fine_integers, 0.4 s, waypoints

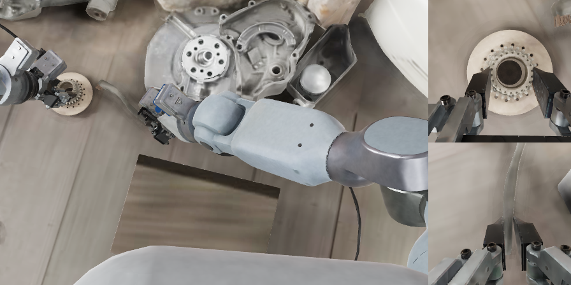R 461 186 28, 23 52 -82, 90 -43 -2, 11. L 515 365 40, 34 -25 -91, -61 -79 -1, 38. Camera 90 20 1186, 28 2 -96, 8 -100 0
46093,18588,2781,-22995,-14384,-7085,1083,51461,36512,3989,27882,-9541,6196,3775

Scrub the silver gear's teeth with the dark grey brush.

47138,17992,1863,-23206,-14304,-7237,0,51386,36878,2798,27887,-9461,6151,2040
